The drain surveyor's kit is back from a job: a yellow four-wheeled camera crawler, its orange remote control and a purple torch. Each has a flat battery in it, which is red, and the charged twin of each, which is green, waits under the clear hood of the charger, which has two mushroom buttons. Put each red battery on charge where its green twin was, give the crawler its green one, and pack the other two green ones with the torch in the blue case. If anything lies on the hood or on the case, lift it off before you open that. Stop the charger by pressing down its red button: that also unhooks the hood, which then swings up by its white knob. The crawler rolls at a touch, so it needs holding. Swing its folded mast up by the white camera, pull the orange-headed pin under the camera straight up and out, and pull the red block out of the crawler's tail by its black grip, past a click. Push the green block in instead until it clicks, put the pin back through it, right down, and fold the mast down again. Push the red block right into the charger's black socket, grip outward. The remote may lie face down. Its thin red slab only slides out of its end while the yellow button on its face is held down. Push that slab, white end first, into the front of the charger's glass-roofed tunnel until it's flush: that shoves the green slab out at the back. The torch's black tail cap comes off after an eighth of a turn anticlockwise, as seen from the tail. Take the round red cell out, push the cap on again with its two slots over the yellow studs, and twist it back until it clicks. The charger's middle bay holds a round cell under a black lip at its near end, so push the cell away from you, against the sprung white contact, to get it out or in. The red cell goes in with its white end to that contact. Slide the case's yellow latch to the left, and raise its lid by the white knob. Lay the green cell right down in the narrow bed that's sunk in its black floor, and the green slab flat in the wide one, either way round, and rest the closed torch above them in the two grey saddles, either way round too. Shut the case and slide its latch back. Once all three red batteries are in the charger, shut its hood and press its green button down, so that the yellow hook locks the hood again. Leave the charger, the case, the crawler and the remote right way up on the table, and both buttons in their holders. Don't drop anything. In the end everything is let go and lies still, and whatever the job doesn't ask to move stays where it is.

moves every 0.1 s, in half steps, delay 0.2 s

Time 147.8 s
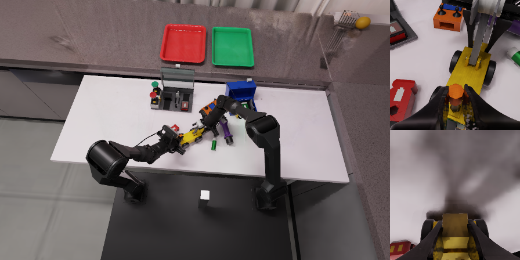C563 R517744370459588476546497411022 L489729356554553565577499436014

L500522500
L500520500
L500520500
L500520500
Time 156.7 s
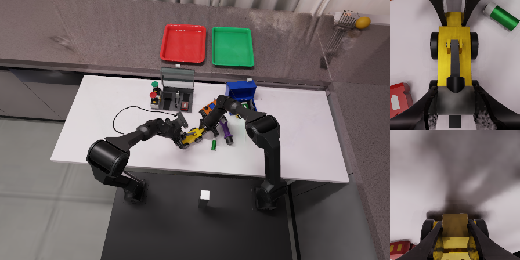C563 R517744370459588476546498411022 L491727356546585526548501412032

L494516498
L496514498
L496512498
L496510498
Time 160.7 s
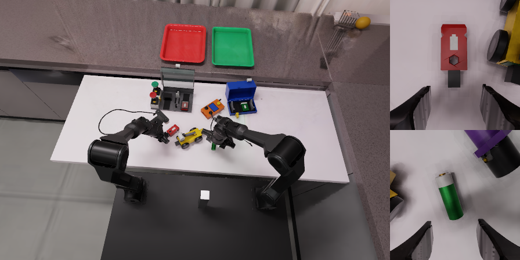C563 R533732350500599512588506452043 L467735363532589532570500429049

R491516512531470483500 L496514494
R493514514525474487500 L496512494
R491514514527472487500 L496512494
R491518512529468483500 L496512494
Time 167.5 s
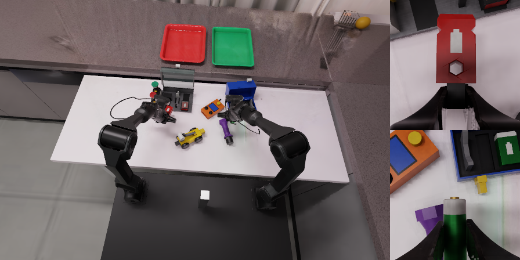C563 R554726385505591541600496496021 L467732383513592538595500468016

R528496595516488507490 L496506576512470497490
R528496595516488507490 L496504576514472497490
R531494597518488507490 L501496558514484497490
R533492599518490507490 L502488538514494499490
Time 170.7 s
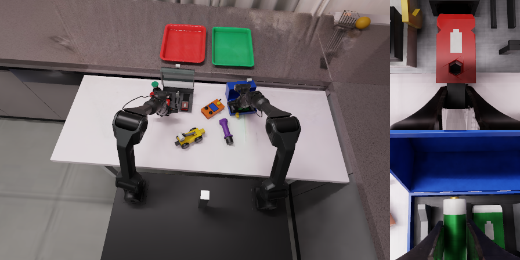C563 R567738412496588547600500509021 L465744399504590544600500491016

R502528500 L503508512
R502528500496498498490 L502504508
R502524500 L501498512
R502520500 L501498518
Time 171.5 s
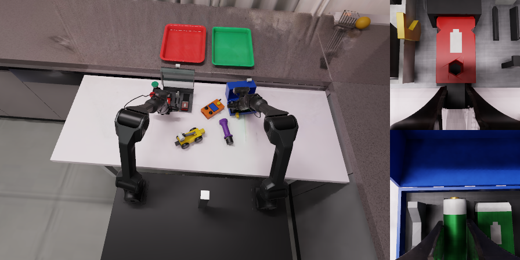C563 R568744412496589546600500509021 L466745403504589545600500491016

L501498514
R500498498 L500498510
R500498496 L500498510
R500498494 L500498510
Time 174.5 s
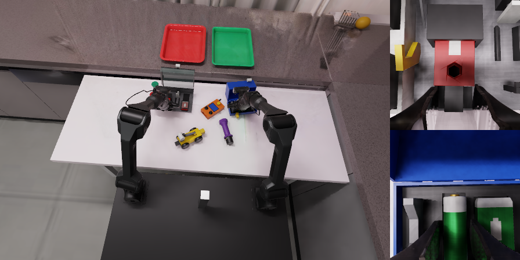C563 R568746411497592538600499509029 L466746408503590544600501492035

R500498504 L500496500
R500498504 L500496500
R500498504
hold
R500474498 L501468486
R500448492 L503442472500502500500
R499428484 L514430459504516498500
R499416480500498502500 L522436447506530500500
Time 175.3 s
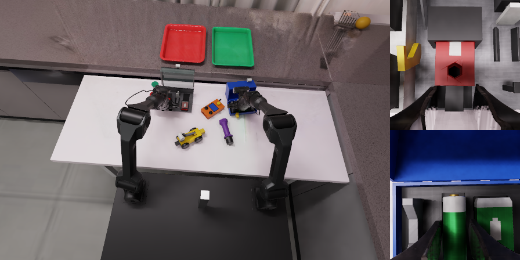C563 R568745411497592538600499509027 L466743408503589545600501492035

R484440457488494509500 L531454440506540500500
R469466433475490513500 L537464444506542500500
R469488437475492513500 L532476460506532498500
R467498433473492513500 L534476460506532498500
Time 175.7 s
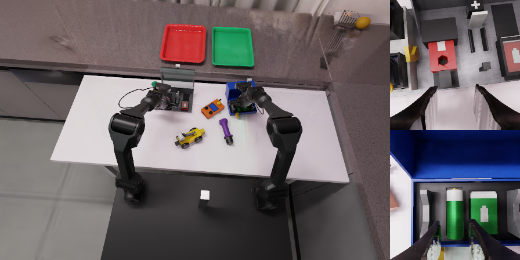C563 R568734407496593537599500511027 L469731402511586549597501476035

R465500428471492515500 L536472456508536496500
R460504418467490516500 L542466452510542496500
R460508414465490518500 L546464450510546496500
R460510418467492516500 L546464448510546496500
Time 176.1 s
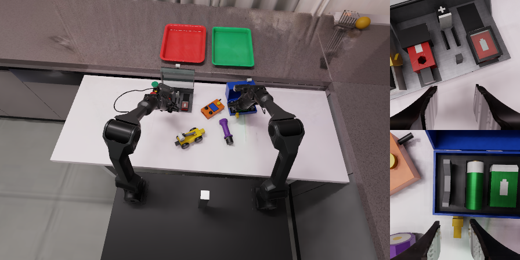C563 R563732399488596524599509515027 L474725397523583551590502457035

R462510420469492515500 L547468444508548496500
R464510424471492513500 L549470440506548496500
R466510425473492513500 L551470440504548494500
R469510429474494511500 L553470437504548494500
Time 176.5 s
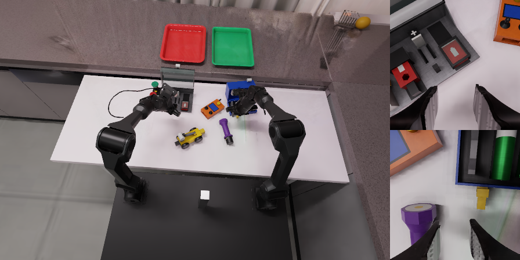C563 R559732390481598511597517517027 L480716391537577552576507436035

R469510431474494511500 L553470437504550494500
R471510435474496511500 L555470435502550492500
R473510437476496511500 L555470435502550492500
R480508449478496509500 L544484450496536492500
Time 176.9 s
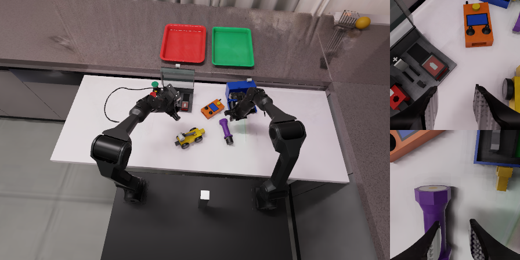C563 R556732384478597505596521518027 L485709386548574548560512421035

R480508451480496509500 L544484454496532490500
R482508453480496507500 L544482458496532490500
R482508453480496507500 L546478458497532488500
R484508457480498507500 L540484464493524488500
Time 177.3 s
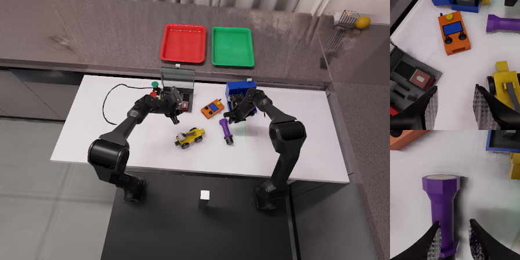C563 R554733380475597500595524519027 L489704379557571540541517410035

R486506461482498507500 L536488466493522488500
R486506463484498507500 L537488468491520488500
R486506463484498507500 L537488468491520488500
R488508465484498507500 L535488468491520488500
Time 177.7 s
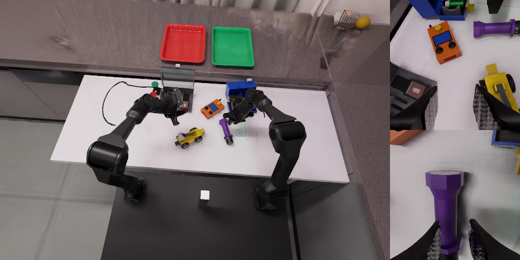C563 R553733379475597498595525519027 L492700376562570536530521407035

R488508467484498505500 L535490468491518488500
R491506472488500505500 L535490468489518488500
R493504482492500502500 L535490468489518488500
R497504488 L533492472489516488500
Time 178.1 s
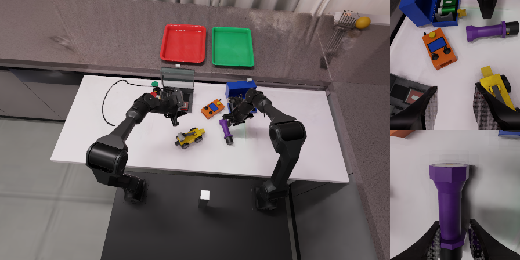C563 R552733376473596495594527518027 L494698374565569533523523406035

R498502496 L529498475487512489500
R500502498 L527500479487508489500
L525500479485508489500
L525500479485506489500
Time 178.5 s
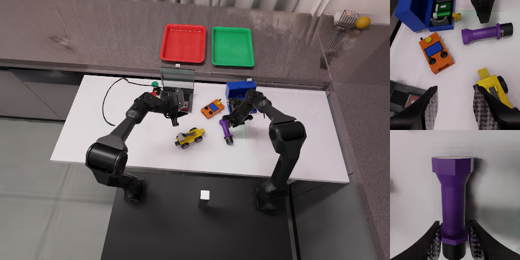C563 R551733375472596492594529517027 L495697373566569531519524405035

L525502479485506489500
L521502485488504491500
L514504491492504492500
L508506496494502496500
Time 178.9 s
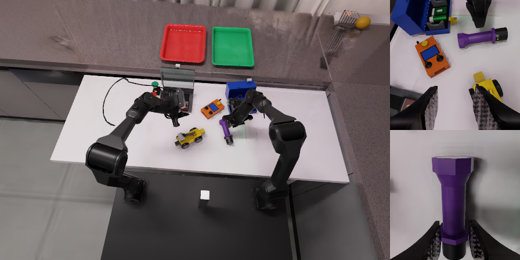C563 R551733375472596492594529517027 L497696372568567528518521404035

L504506498
L500506500
hold
hold
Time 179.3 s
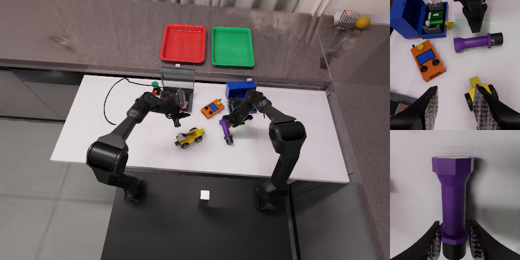C563 R551733375472596492594529517027 L498697371570566526518519403035

hold
hold
R494518498498500500524
R490534496500500500524
R488540497500500500512
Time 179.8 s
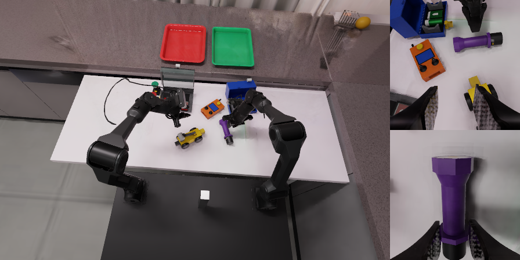C563 R551733375472596492594529517027 L498697371570567525518518403035

R488538501
R490532504
R492528506
R492524506
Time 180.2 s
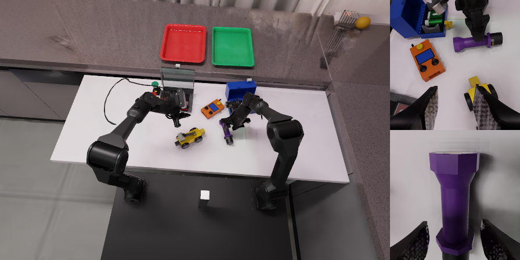C563 R550739373472596490594529517051 L498697371570567525518518403035

R494516506
R496514506
R496516504
R496520504
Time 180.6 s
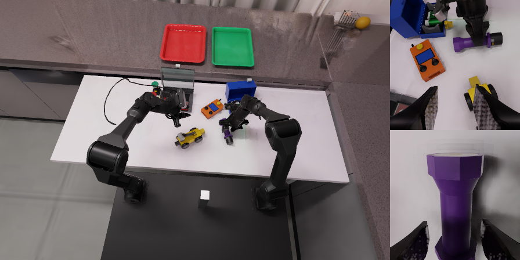C563 R548742373472596491594529517051 L498697371570567525518518403035

R496518504
R498512506
R500506506
R500504506
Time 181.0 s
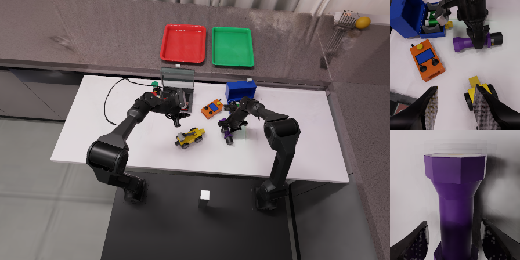C563 R548745372472596491594529517051 L498697371570567525518518403035

R500502506
R500502506
R500502504
hold
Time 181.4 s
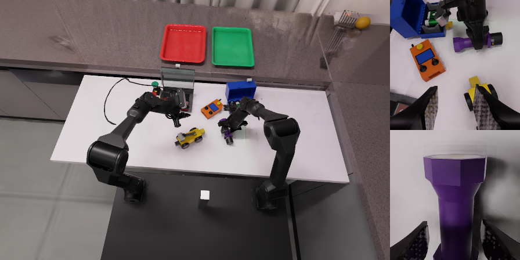C563 R548745373472596491594529517051 L498697371570567525518518403035

hold
hold
hold
R500500500500500500460 L500500498500500500520
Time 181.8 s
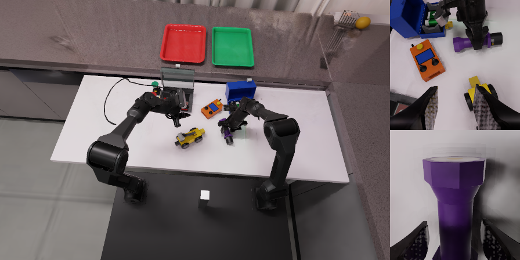C563 R548745373472596492594529517051 L498697371570567525518518403035

R500500500500500500460 L500500498500500500520
R500500500500500500464 L500500498500500500510
R500500500500500500471
R500500500500500500471
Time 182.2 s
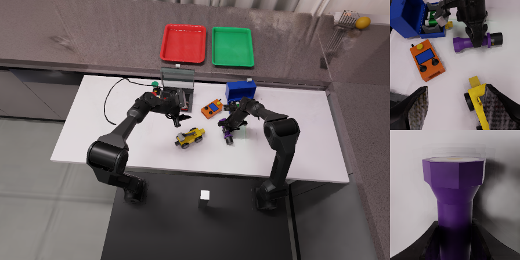C563 R548745373472596492594529517030 L498697371570567525518518403055

R500500500500500500471
R500470500
R500440500
R494424500494512504490
R486414507490520508490
R478432507486530511490
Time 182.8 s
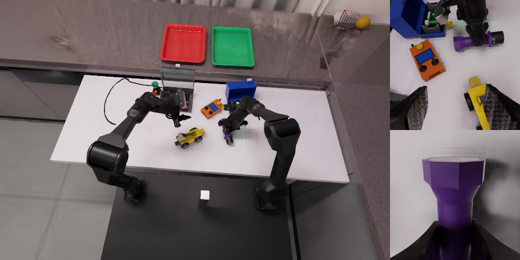C563 R547742373472596491594529516030 L498697371570567525518518403055

R470448505481536513490
R466458506479542515490
R464462508479544517490
R464466508477544517490
